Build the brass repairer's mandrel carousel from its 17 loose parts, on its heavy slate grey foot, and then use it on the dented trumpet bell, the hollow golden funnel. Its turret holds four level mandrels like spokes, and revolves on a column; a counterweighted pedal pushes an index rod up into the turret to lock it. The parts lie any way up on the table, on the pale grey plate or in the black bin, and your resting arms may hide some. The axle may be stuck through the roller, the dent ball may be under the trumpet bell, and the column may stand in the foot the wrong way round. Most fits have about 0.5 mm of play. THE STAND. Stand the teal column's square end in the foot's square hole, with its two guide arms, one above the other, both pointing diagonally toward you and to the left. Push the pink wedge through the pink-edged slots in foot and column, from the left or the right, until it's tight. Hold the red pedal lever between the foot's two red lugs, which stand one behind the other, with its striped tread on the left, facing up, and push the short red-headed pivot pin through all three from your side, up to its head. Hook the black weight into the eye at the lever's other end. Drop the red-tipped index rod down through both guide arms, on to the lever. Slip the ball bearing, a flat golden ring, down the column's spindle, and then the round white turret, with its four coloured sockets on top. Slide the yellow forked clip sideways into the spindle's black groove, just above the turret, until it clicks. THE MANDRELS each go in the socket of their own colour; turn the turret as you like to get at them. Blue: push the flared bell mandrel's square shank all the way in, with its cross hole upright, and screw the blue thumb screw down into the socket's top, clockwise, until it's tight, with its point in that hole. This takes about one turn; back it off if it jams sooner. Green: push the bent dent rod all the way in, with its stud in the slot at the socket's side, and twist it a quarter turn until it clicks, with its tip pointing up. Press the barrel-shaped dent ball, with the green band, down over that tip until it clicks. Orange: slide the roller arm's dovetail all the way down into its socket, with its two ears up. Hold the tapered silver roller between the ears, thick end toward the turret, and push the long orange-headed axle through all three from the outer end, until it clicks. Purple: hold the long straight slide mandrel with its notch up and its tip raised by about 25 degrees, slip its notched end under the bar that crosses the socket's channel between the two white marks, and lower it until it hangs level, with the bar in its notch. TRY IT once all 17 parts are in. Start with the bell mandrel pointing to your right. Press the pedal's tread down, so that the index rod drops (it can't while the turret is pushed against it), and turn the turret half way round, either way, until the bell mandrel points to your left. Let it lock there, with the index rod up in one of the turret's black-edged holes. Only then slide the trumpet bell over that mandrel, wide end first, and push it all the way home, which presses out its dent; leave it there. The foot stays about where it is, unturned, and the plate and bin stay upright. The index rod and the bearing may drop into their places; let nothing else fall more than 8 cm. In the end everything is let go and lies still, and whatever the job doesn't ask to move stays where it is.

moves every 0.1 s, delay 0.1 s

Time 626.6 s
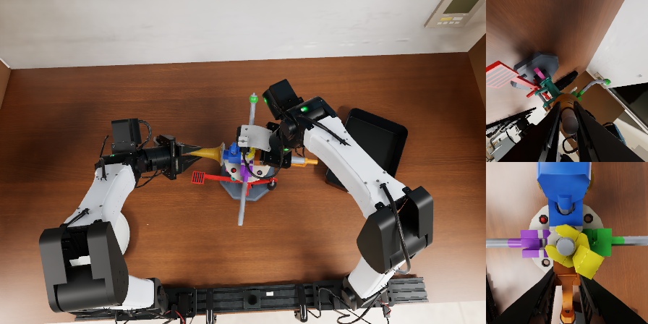C569 R516692324466594505512499599030 L476689329579547539502434575020

R490499502 L510500494488500500490
R490499502 L509499495481500501490
R491499502 L510499497480501501490
R491499502 L510498499495501500490
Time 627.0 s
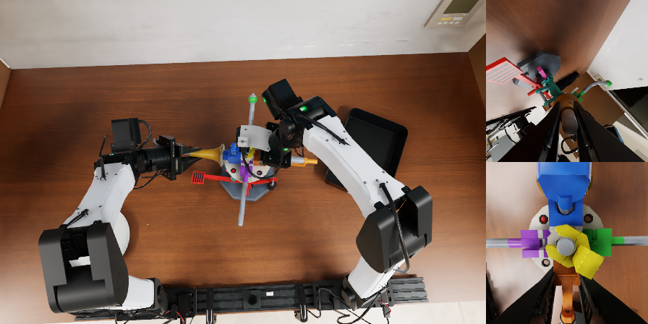C569 R516692324466594505511499599030 L476689329578552535502442582020

R492500502 L511497501509502499490
R495500501 L508498498509502499490
R497500501 L504498496504501500490
R498500500 L503498496
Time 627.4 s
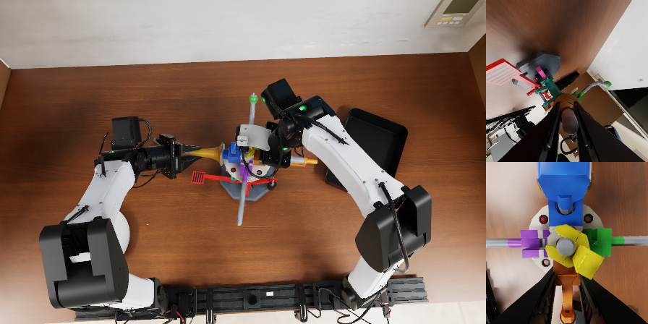C569 R516692324467594505512499599030 L476689329579550536502440580020

R501500500 L501498496
R503500500 L500498496
R503500500 L500498497
R503500500 L500498497
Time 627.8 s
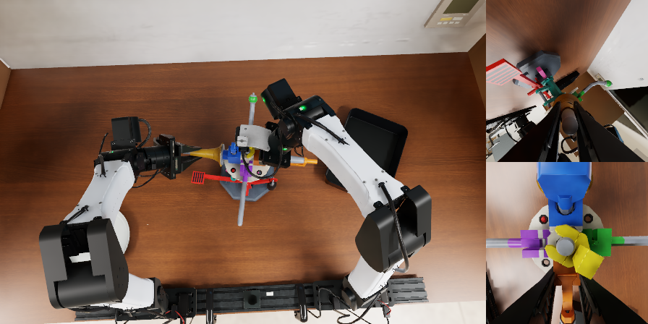C569 R516692324467594505511499599030 L476689329579550535502440580020

R503500500 L500498498
R503500500 L500498498
R503500500 L500498498
R503500500 L500498498
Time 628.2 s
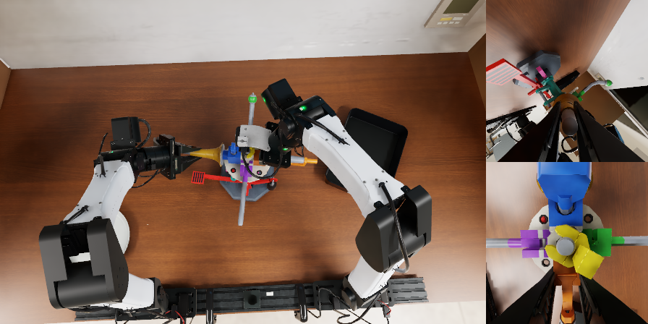C569 R516692324466594505511499599030 L476689329579550535502440580020

R502500499 L500498498
L500499498
L500499498
hold
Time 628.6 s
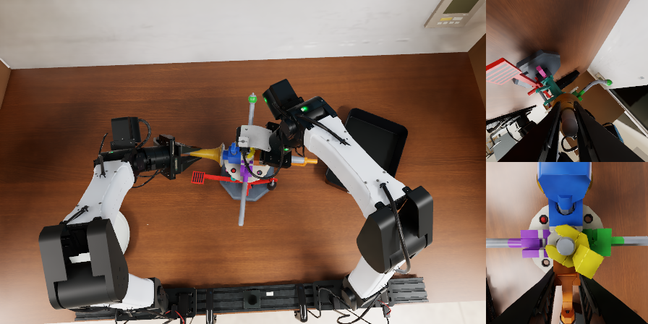C569 R516692324465594505510498599030 L476689329579550535503439579020

hold
hold
hold
hold
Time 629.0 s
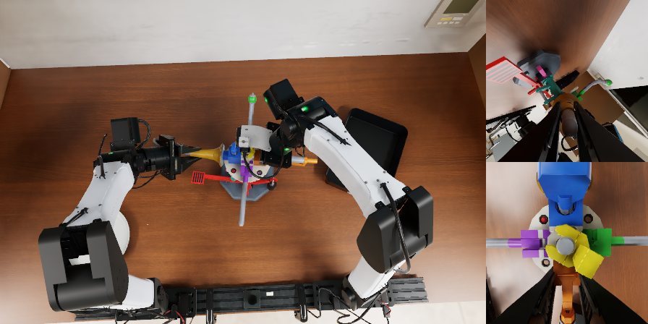C569 R516692324465593505510498600030 L476689328579550536502440580020

hold
hold
R502499500499501499518 L500500500501501500530
R501499500499501499518 L500500500501501500530
R501499500500501499515 L500500501501500501522
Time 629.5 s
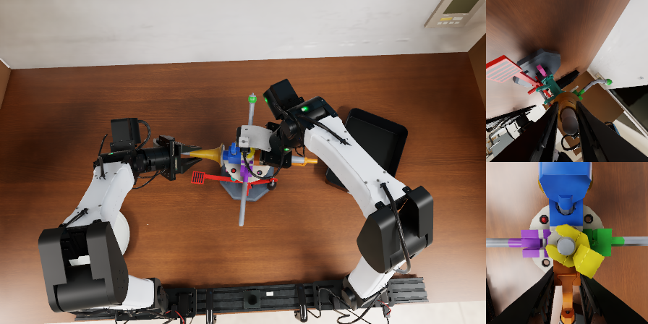C569 R516692324464593504510499600039 L476688328580549535502440580037

R502499502 L498502502
R502500503 L498502502
R502499503 L498503503
R502499503 L498503503
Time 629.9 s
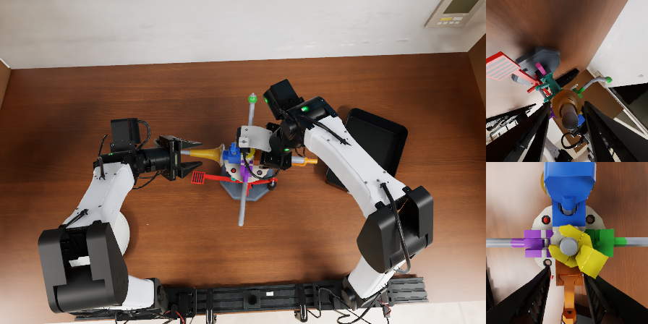C569 R516692324464593504510500600047 L476688328580548535502439579048

R502499503 L498503502
R502499502 L499502502
R501499502 L499501502
R500499502
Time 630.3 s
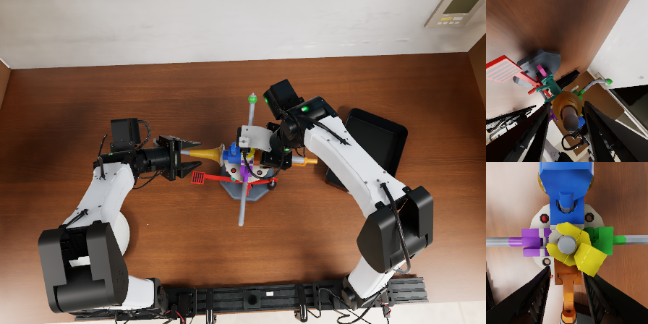C569 R517692324465594505510499599047 L476688328579550536502439579048

hold
hold
R499498501
R499498501
R499499501
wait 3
R503495497499500500500 L497498496499501500500
R506491493497499499500 L495497491
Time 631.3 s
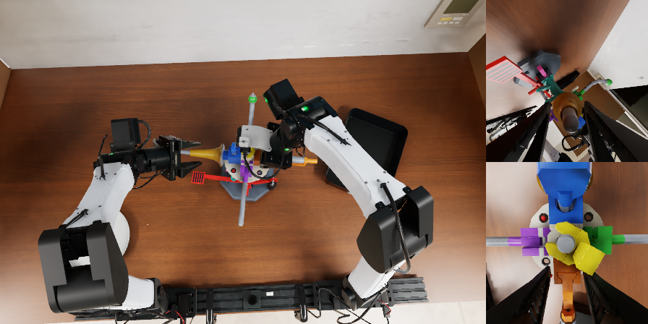C569 R517692324466594505511499599047 L476689328579550536503440580048

R507485492496501499500 L490493491
R506481494497502501500 L487488493
R507476498496510502500 L484483494503501499500
R509472500493519502500 L484481495504501499500
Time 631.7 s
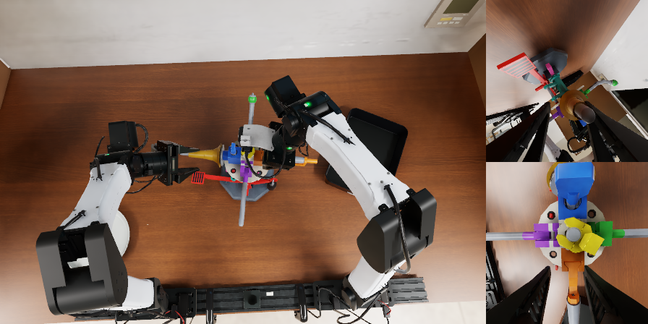C569 R519687322468595501512503599047 L474689324579552532504444583048

R503466505493530503500 L483480495505501499500
R496463510494539504500 L482479495505501500500
R488468510494544503474 L481477496506501500500
R484473508493547502474 L480476498508501500500
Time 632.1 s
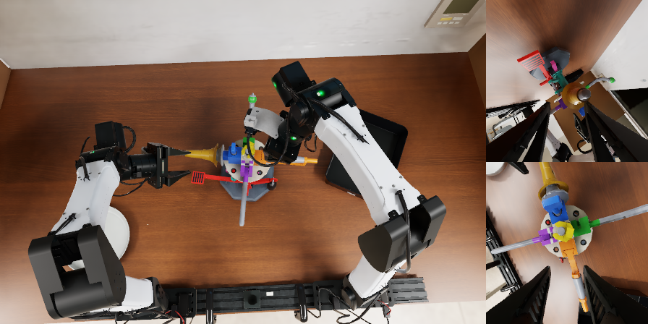C569 R520676323467594506539508592040 L469687321579553531503446584048

R478481505493548502488 L480477502509500500500
R473488503492548502500 L481478504509499500500
R472495503491548503500 L487483504507499500500
R472498504491547504500 L493487503505499499500
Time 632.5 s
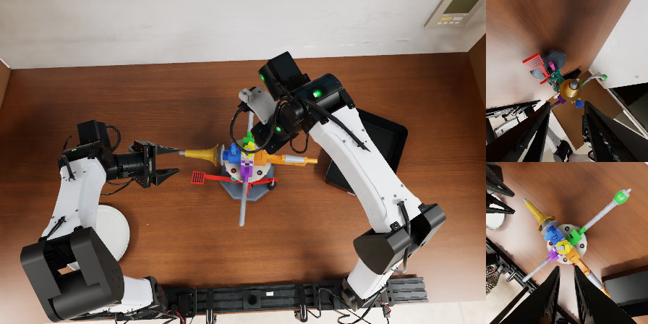C569 R513667324468593517575514565021 L463682321579552534504442581048

R474503503491545504500 L497490502503500499500
R474505504491542504500 L498490501
R479510504492538503500 L498490502
R483514505492534501500 L498491502
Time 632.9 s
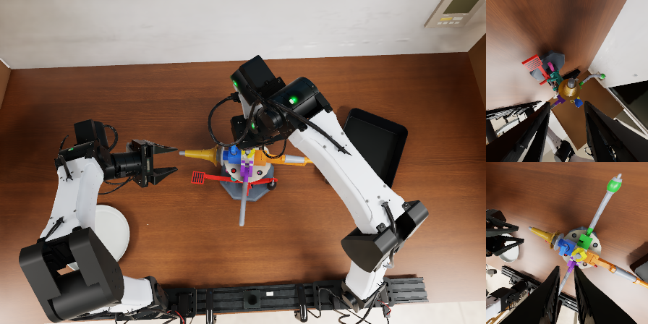C569 R504665323471593522593522528021 L462681321578552534504440580048

R485518506494528499500 L498493501
R486520507495523498500 L499495500
R490523503496517496500 L499496500
R494524500497512495500 L500497500
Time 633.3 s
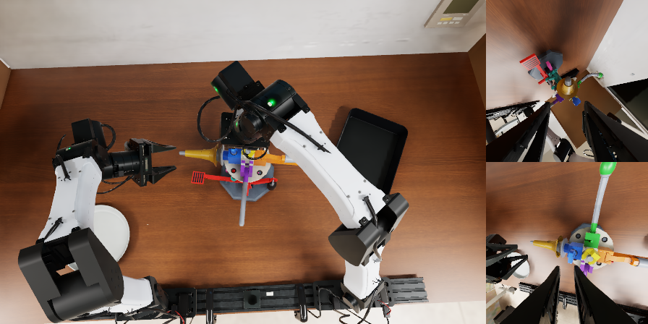C569 R498669324477595522597524501021 L461680322579550535503440580048

R497518500498507496500 L500498500
R499515500499504496500
R501516500498502496500
R501516499498500495500
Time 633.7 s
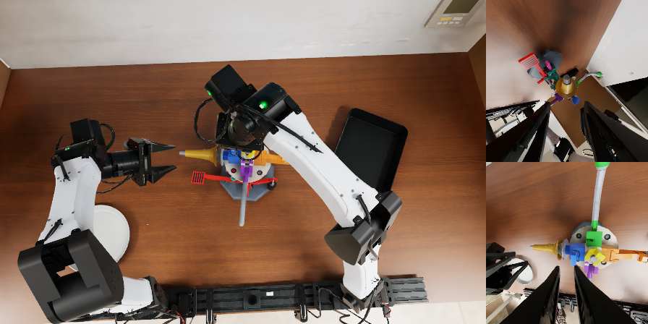C569 R497671324479595523597524493021 L461679322579550536503439579048

R500516499498500496500
R500515499499500496500
R500514499499499496500
R500508499499499497500
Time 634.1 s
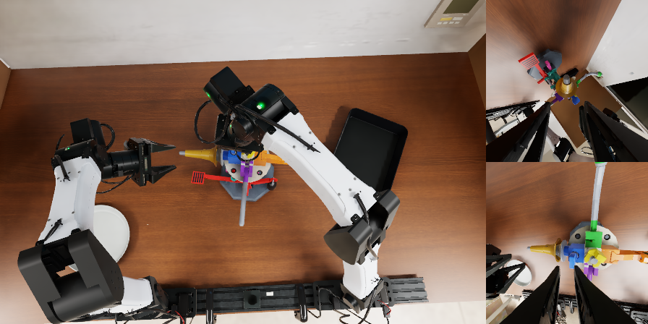C569 R497673324481595523597521492021 L461679322579550536503439579048

R500504500
hold
hold
hold
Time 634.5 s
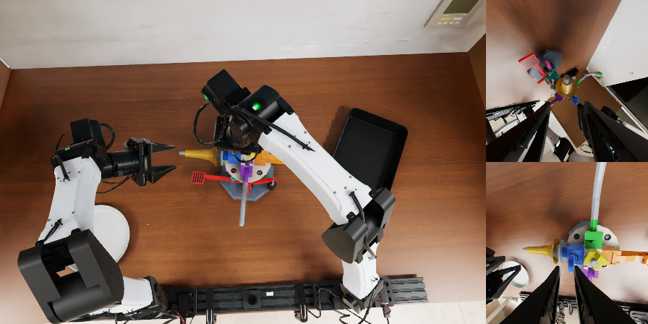C569 R497675324483596522598520492021 L461679322579550536503439579048

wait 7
R502502500499499499500
R504504502498498497500
R503508502497498496500
R500509505497499497500
R499505506
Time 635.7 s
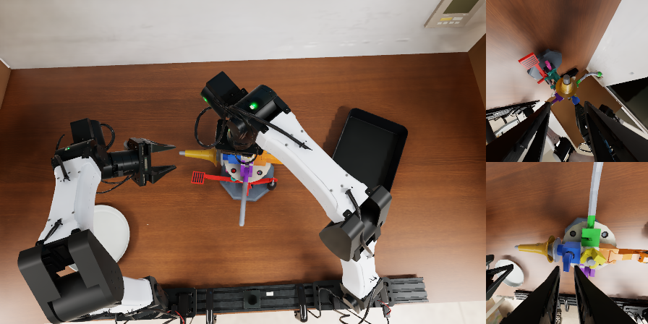C569 R499677323487598518599515493021 L461679322579550536503439579048

R499502507499501499500
R500502506
R499502507500502500500
R499503506
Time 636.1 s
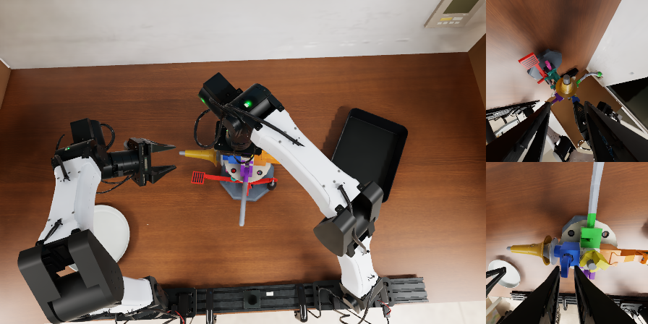C569 R499680323489598515599512493021 L461679322579550536503439579048

R499505507500502500500
R500503506499505501493
R500502506499508501493
R500500506499515503500
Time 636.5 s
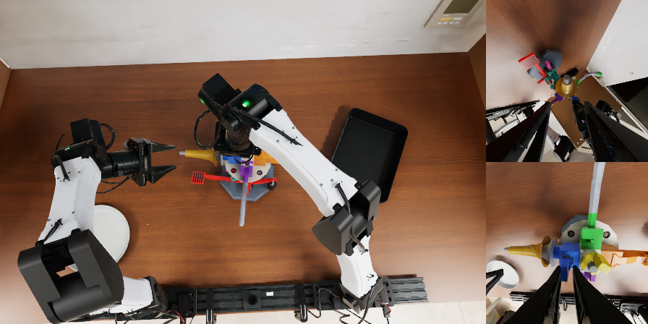C569 R499681323490599514599511493016 L461679322579550536503439579048

R500498506498522504500
R500498506497527505500
R500498506497529505500
R500498506497531505500
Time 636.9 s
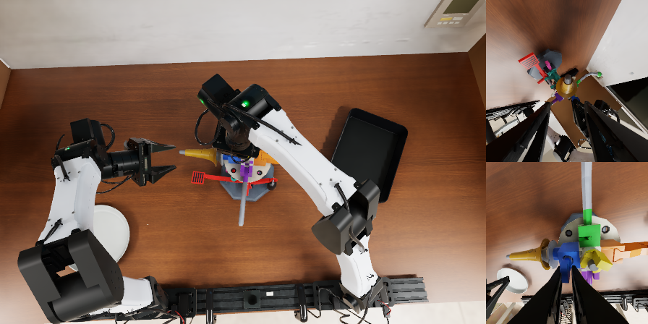C569 R498681322491599513596512476015 L461679322579550536503439579048

R500498506497532505500
R500498506497532506500
R500498506497532505500
R501499505497530505500
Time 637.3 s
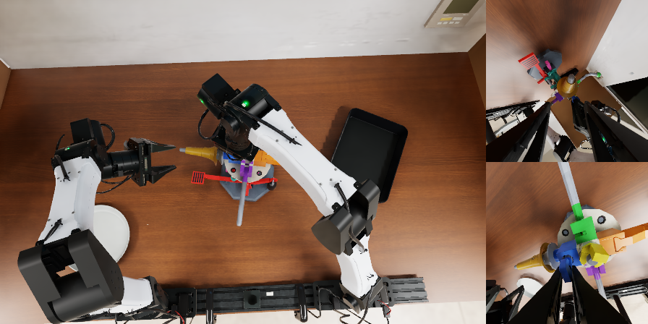C569 R498681322491599513586514451015 L461679322579550536503439579048

R501498505497529505500
R501499505498523504500
R501499505498517503500
R501499504499512502500
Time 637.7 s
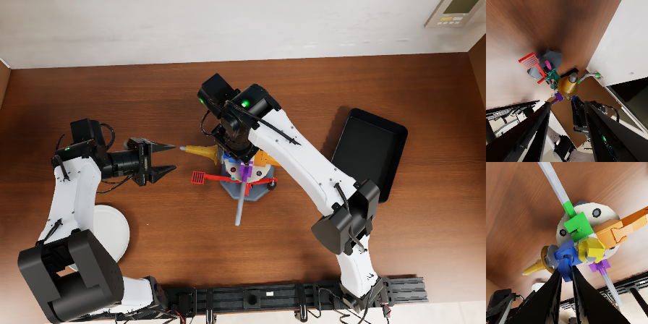C569 R497681323490599513575516436016 L461679322579550536503439579048

R501499505499510502500
R502499505499509502500
R501499505499509502500
R500499503499508501500
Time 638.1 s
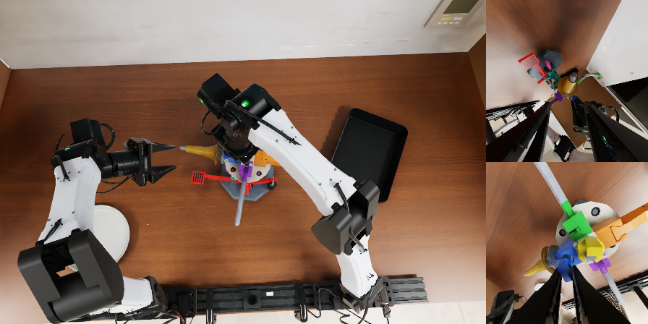C569 R497681323490599513573516433017 L461679322579550536503439579048

R500499502500506501500
R500499502500504501500
R500499502
hold
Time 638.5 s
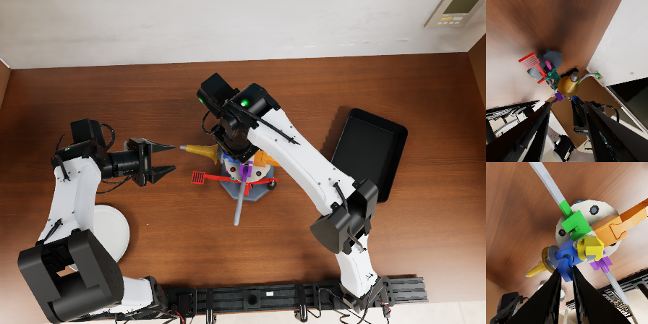C569 R497681323490599512569515430017 L461679321579550535503439579048

hold
hold
hold
hold
